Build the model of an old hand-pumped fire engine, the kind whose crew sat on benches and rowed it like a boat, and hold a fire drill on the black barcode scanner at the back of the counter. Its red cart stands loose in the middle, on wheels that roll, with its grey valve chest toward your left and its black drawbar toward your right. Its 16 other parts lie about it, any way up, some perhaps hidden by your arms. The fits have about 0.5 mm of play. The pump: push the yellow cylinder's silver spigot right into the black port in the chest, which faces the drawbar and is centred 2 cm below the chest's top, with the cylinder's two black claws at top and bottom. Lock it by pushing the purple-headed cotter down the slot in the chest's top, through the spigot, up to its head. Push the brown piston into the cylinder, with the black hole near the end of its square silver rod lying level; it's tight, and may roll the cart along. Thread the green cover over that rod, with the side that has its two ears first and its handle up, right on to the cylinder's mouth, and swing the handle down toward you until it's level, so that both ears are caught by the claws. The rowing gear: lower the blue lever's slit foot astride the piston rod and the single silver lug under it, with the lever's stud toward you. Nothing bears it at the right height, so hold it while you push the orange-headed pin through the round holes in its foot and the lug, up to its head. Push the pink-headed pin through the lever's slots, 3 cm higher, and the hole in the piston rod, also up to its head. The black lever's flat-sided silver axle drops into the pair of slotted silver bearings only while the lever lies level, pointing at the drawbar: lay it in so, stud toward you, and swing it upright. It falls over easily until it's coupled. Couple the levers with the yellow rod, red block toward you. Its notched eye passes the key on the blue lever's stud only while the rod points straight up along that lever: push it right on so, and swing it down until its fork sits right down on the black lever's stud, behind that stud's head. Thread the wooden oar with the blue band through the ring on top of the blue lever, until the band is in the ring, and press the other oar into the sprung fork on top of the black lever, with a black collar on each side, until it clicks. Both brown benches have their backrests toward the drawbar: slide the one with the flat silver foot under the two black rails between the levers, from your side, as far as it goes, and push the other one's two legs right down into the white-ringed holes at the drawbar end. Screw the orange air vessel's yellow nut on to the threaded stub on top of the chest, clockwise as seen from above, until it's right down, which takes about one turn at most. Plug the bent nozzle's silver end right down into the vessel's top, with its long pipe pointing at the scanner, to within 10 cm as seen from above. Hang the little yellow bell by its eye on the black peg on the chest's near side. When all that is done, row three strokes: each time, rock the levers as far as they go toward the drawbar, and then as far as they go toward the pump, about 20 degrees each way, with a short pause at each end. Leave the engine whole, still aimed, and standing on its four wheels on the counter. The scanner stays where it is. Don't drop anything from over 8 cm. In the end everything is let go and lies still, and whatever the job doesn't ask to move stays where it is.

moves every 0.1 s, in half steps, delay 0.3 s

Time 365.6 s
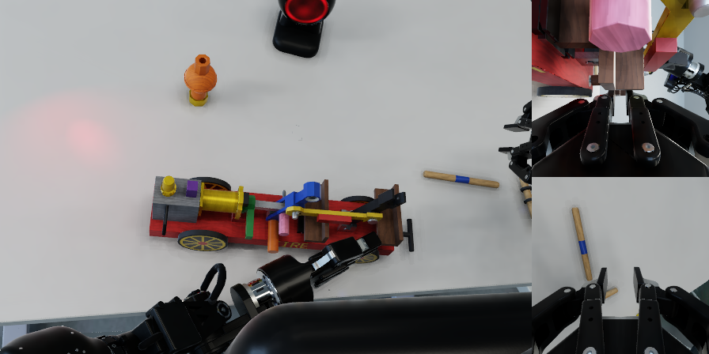C563 R625694362497592540517461590032e655594298 L570699321588500548500600500015e470663266

R507564487486496497500 L465484491512516517500
R502556500 L465484493512518519500
R500534500 L463486492512516521500
R496512498 L462486494512514521500
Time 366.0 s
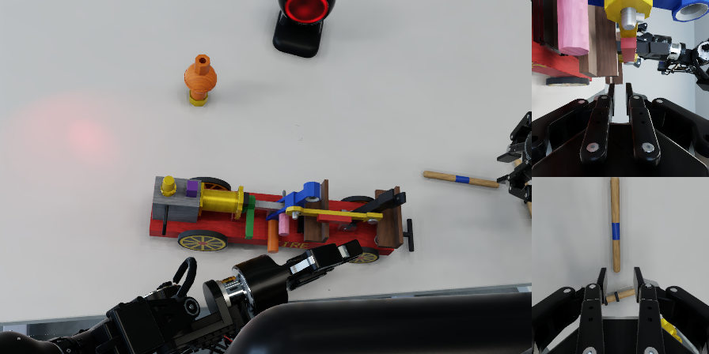C563 R629707356502598521509479597032e649597306 L562696317591505541492600505015e460658264

R496500504 L460486494510512521500
R496500504e491494507 L456486496510512519500
R496500504e491494507 L452488495508510521500
R497496506 L450490497508508523500
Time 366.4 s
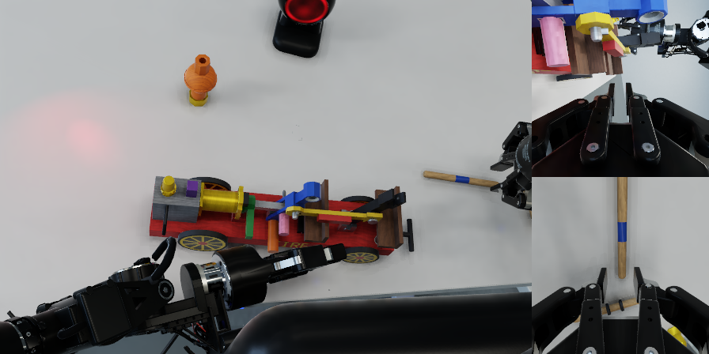C563 R630713356502598519508481598032e647601308 L556693315594515531479597514015e450651267

R498498504 L448486499510506523500
L445486503510504525500
L437484504509502527500
L433482508509500527500
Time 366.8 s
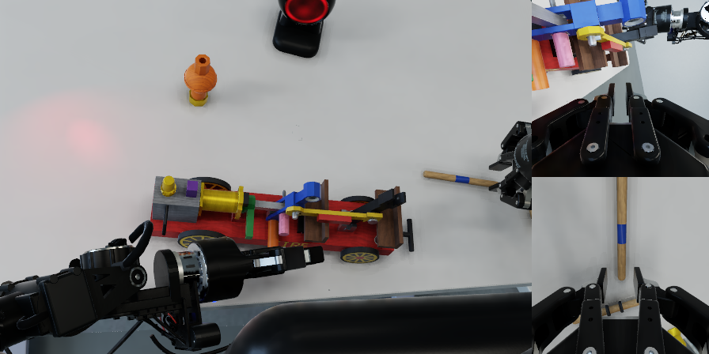C563 R629713356502598519508481598032e647601308 L547691313593528526467592520015e442642267

L426480513511496529500
L424478517511494531500
L425476523511490529500
L427476529513486527500
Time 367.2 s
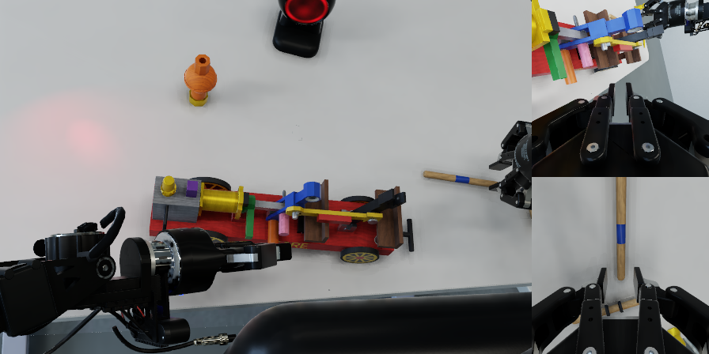C563 R629713356502598520508480598032e646601308 L535689313586543527451583525015e435631265

L430478536514484525500e483438484
L432480538512482525500e489444489
L434480544514482523500
L436480544514482521500
